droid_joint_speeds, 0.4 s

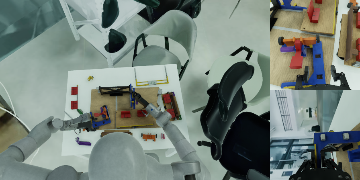R joints 6 23 -29 -79 110 20 16, 506 -46 119, 73 68 0, 0 0 -100, 13. L joints -66 68 112 -91 -47 -13 -33, 343 196 44, 16 -74 -65, -98 -21 0, 52. Camera 18 -35 1278, 40 -2 -92, -7 -100 -1

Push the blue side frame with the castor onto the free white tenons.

[0.00, 0.00, 0.00, 0.00, 0.00, 0.00, 0.00, 1.00, 0.04, -0.08, 0.01, 0.04, 0.00, 0.00, 0.06, 0.27]
